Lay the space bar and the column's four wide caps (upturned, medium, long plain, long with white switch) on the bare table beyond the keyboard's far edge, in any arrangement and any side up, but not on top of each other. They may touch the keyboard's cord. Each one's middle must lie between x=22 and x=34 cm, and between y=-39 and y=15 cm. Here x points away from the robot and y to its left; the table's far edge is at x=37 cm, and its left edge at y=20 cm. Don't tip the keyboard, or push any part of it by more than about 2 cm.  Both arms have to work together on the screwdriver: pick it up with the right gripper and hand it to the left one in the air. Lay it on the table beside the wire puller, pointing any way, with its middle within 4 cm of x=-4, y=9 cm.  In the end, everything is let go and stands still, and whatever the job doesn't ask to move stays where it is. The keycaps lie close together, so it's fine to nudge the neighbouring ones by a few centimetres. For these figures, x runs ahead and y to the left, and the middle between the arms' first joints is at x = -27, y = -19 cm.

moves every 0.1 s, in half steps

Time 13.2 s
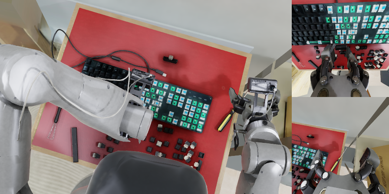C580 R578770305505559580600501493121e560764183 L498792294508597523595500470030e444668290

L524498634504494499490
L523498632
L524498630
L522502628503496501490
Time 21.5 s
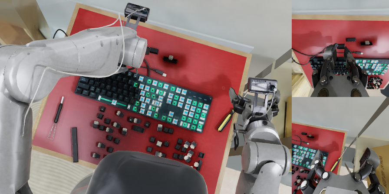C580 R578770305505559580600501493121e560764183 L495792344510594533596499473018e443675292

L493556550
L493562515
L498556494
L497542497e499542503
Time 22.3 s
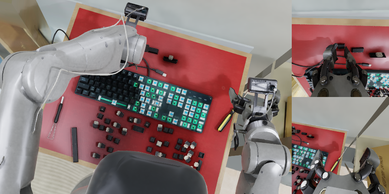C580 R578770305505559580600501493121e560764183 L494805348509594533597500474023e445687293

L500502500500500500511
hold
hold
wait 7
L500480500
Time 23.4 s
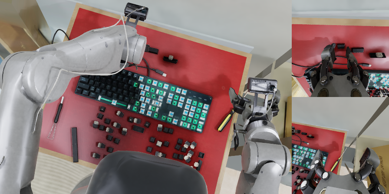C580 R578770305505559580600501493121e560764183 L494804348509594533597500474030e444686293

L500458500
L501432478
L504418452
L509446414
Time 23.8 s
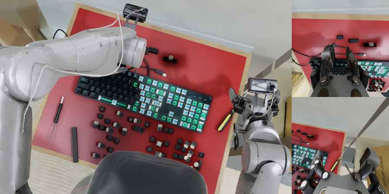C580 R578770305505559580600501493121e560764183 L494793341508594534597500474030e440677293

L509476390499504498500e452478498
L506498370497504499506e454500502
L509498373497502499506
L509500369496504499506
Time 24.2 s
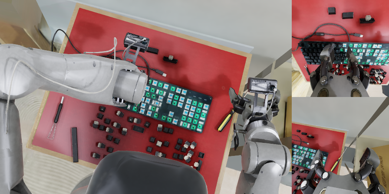C580 R578770305505559580600501493121e560764183 L495791317509594534596501473035e433675293

L509500373
L504504371
L506506370e518518504
L506514376496504499500e539518503
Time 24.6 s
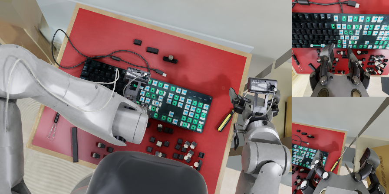C580 R578770305505559580600501493121e560764183 L496792293510594533596500473037e434679293

L505522385498506501500
L500526413
L502524435e552508496
L502512470e538490494
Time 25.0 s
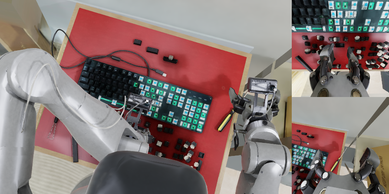C580 R578770305505559580600501493121e560764183 L497796277511594532596499471037e443683293

L495500493
L497498503
hold
hold
L496518501
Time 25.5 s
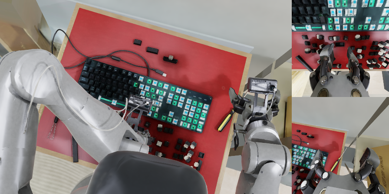C580 R578770305505559580600501493121e560764183 L497797277510594532596500471037e445683293

L492536501
L492542496e526514497
L495538498e532510495
L496522501
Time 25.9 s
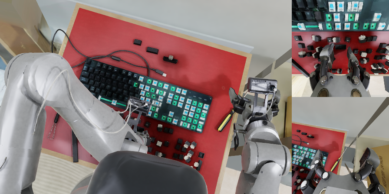C580 R578770305505559580600501493121e560764183 L496804276510594532596500471037e448686293

L498512501
L499504498500502500463
L499502498500502500463
L499500498500500500470
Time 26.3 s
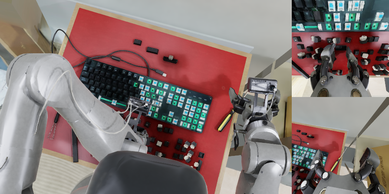C580 R578770305505559580600501493121e560764183 L496805277510594533595500470031e449686292

L499500498500500500470
L499500498500500500470
L499482498
L499464498
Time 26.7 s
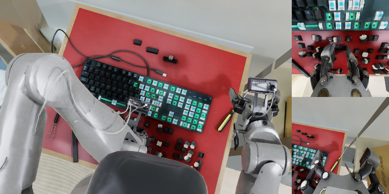C580 R578770305505559580600501493121e560764183 L495803276510594532595500470031e449685292

L501454502e502450495
L503456501e504448492
L501474504
L503490501
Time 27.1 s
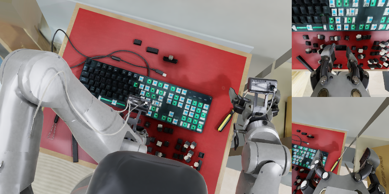C580 R578770305505559580600501493121e560764183 L496797276510594533595500470031e448678292

hold
hold
L496486518
L492476537
L488472579
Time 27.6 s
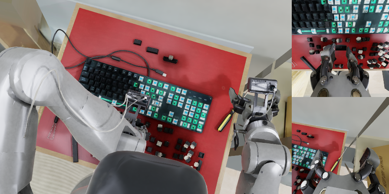C580 R578770305505559580600501493121e560764183 L495794281511594531595499469031e445674291

L481474605
L475482629503494501490e463454492
L473492631503494501490e472468493
L473494636
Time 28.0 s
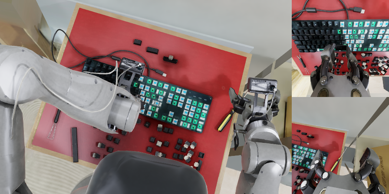C580 R578770305505559580600501493121e560764183 L491791305510595531596499471031e438667291

L473496631
L472496632504496501490
L472498632503494501490e481518507
L473500629e484528508
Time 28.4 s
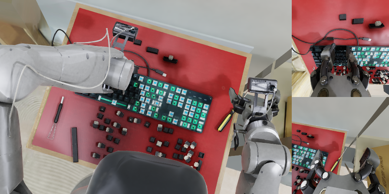C580 R578770305505559580600501493121e560764183 L486791331509594532596500472031e435668291

L476502626
L476518609
L478536591
L486554543
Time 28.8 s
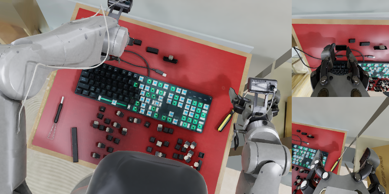C580 R578770305505559580600501493121e560764183 L483795351509594533596500473031e437676293

L492562514e501558508
L497554497e498548505
L499540496
L500520500
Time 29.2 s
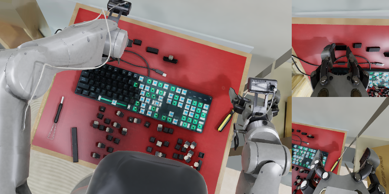C580 R578770305505559580600501493121e560764183 L481804352509594532596500474031e438684294

L504510499
L504504499502500499514
L502502499502500499514
L501502497499500498512
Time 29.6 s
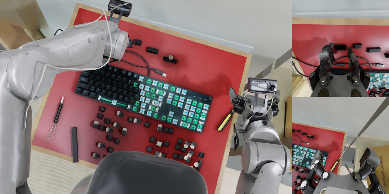C580 R578770305505559580600501493121e560764183 L482805352509594533596500473042e438685294

hold
hold
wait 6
L500480500
L500460500
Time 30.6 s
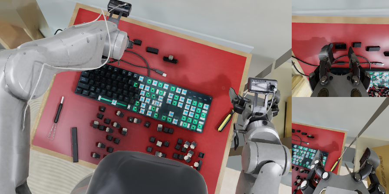C580 R578770305505559580600501493121e560764183 L482803351509594532596499473044e436683294

L492432484498496501500
L484418461496494501500
L472444429494492500500
L463476405494490500500e423470488
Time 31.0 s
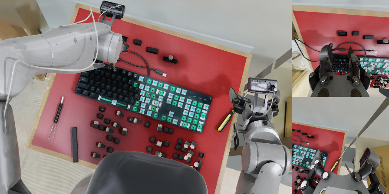C580 R578770305505559580600501493121e560764183 L477792341506595530598500479044e428672292

L457496388489490500500e416490486
L463496388489490498500
L459496389489488500500
L458496390489488500500
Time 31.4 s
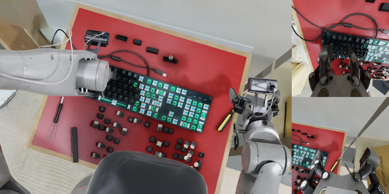C580 R578770305505559580600501493121e560764183 L468791318504597523599499487044e413670289

L456496391489488500496
L455498389490488502500
L455500389488488502500
L455500389487490500500
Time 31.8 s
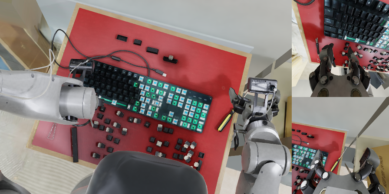C580 R578770305505559580600501493121e560764183 L459791295502599517600499496041e402671284

L453502389489490500500
L452506388490488502500
L456516392488488502500e479508490
L458526396488490502500e493510498
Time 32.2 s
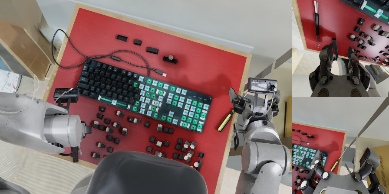C580 R578770305505559580600501493121e560764183 L450793274501599510600498505041e394674281

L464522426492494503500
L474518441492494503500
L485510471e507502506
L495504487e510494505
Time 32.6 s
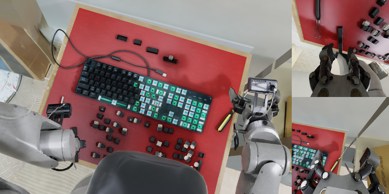C580 R578770305505559580600501493121e560764183 L446796265500600507600500508041e394676281

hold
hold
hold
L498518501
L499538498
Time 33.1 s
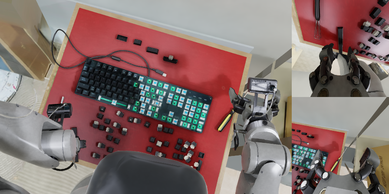C580 R578770305505559580600501493121e560764183 L446799265499600507600500508041e395677282

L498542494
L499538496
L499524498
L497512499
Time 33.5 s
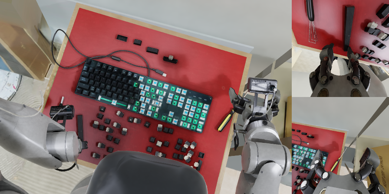C580 R578770305505559580600501493121e560764183 L446804265499600507600500508039e398682284

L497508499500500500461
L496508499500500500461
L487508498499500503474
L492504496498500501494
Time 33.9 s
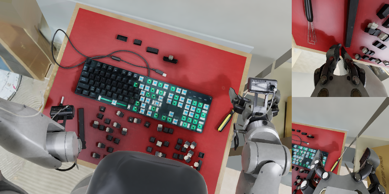C580 R578770305505559580600501493121e560764183 L446805265500600507600499507000e398682285

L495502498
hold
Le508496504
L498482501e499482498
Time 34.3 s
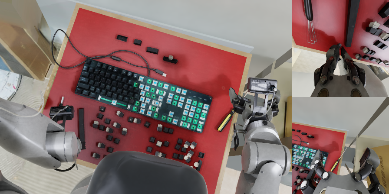C580 R578770305505559580600501493121e560764183 L446805264500600507600499508000e398681284

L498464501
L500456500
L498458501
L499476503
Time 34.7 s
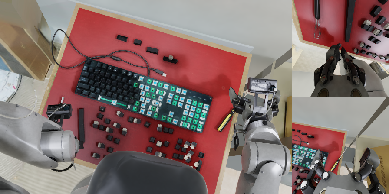C580 R578770305505559580600501493121e560764183 L446797265500600507600499507000e395675282

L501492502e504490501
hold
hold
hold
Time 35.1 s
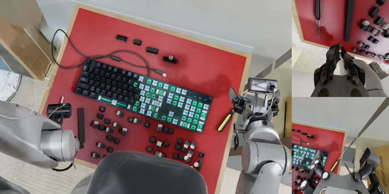C580 R578770305505559580600501493121e560764183 L446796265500600507600499508000e396674282

hold
L503500514503500501514
L509500531504500501509
L519500557507502502520
L524500570509502501514
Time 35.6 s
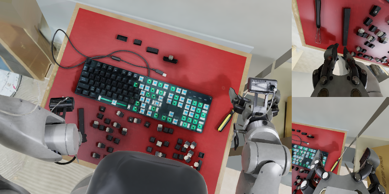C580 R578770305505559580600501493121e560764183 L448797272499600510600500507017e398673283

L521500563511502500516
L515500546506500500509e525488510
L508500523502500499505e519490506
L502498510
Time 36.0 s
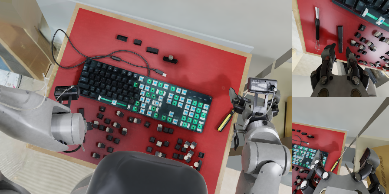C580 R578770305505559580600501493121e560764183 L451796279500599513600500507029e402672285

L498500501
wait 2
L500520500
L499538498500502500500
L496542495
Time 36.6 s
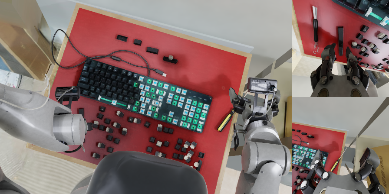C580 R578770305505559580600501493121e560764183 L451801279500599514600500506029e404675286

L499538496
L501524497
L502512499
L503504501500500500471
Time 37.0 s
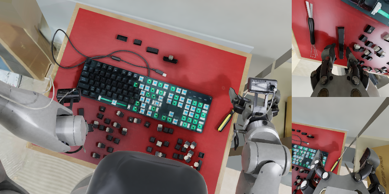C580 R578770305505559580600501493121e560764183 L450805279499599513600500506023e406678288

L503502501500500500471
L502502499500500500483
L500502500500500500489
L500502500500500500489
L500502500500500500489
L500484500
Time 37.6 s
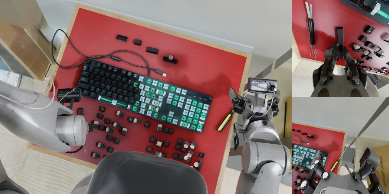C580 R578770305505559580600501493121e560764183 L451805279499599513600500506012e405677287

L500464500
L500456500
L501458502
L500476500
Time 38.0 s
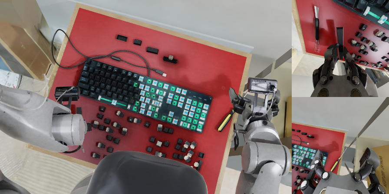C580 R578770305505559580600501493121e560764183 L451797279499599514600500506012e403672285

L501492502
hold
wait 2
L499488520500510500490
L501478538500520500490
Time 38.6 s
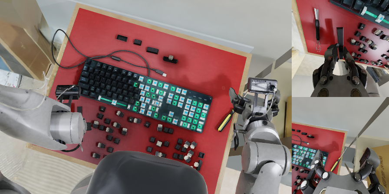C580 R578770305505559580600501493121e560764183 L451795281500599512600499500012e403669284

L504474575504532501490
L507474595503544501490
L507484612504548501490
L504494616504550501490
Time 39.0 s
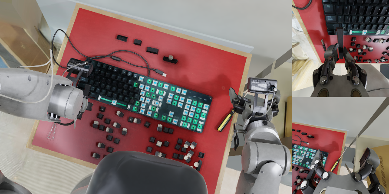C580 R578770305505559580600501493121e560764183 L454792299506599512595498468012e409660283

L503498612503550503490
L503498612503550503490
L504500609503550503490e523520517
L501504608503548503490e518532519
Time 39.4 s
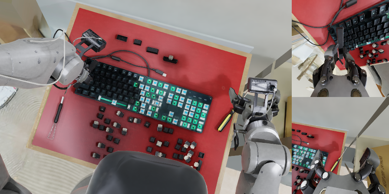C580 R578770305505559580600501493121e560764183 L455791321509599510576499435012e417661286

L509504607502548499490
L508502608503550501490
L507504606503550501490
L507504606501548502490e528570524
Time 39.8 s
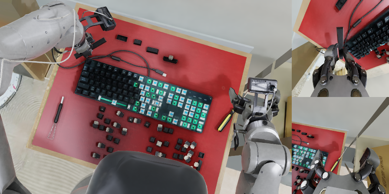C580 R578770305505559580600501493121e560764183 L456791342513599505546499411012e424670291

L506520598501544502490e530588523
L511536588502538499490
L506556545502520499490
L502566512
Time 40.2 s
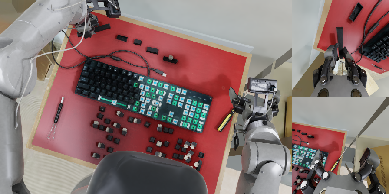C580 R578770305505559580600501493121e560764183 L457798356514599504526500403012e430686294

L498558494
L503542497
L504522499
L503512497
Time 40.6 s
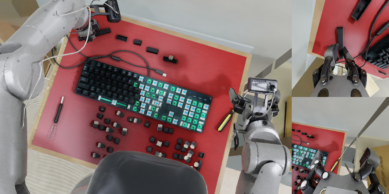C580 R578770305505559580600501493121e560764183 L457805356513599504526500404012e432692294

L503506497500502500514
L503504497498502501514
L503504497498500501511e494508500
L504504499e491506499
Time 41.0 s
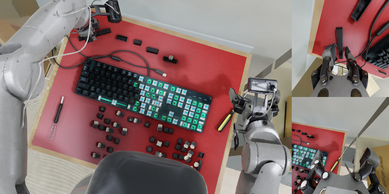C580 R578770305505559580600501493121e560764183 L458805356513599503526500403024e431693294

L501502497
hold
hold
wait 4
R494512489496508501489 L500482500
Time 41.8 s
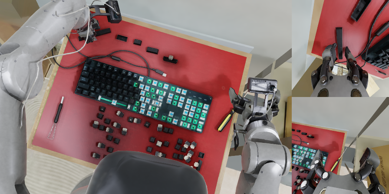C580 R578770305507559580600501491119e559764183 L457805355513599503526499403024e430692294

R488522479491516503489 L500464500
R470542460484524508470 L507432495
R462554450482532509476 L510410486
R452564443478536510462 L517410466
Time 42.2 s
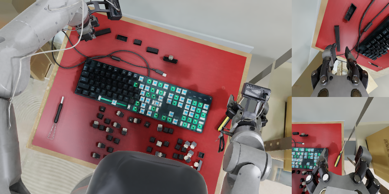C580 R575779296521569570595502469084e550764180 L459791352513599503526500403024e426681293

R450564439476538511473 L522422449e448422481
R452562443477536513463 L520446450e455448482
R452562445479536512475 L521460465
R462546461484526508477 L510480481
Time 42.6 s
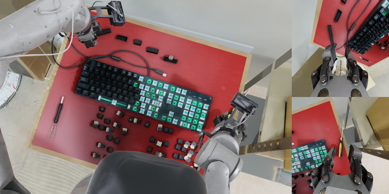C580 R567790284533579551583501444040e538763178 L462781344513599503526500403024e419670290

R469534473488516507488e448490502 L504492494
R486518486493508505494e465492502
R489510493
hold
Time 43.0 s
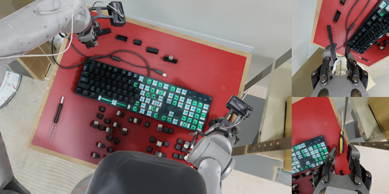C580 R565794282534582546580500440032e532762178 L462781344513599503526500403024e419669290

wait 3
R494514496500502500500
R489528493
R487536494
R492536496500502500500
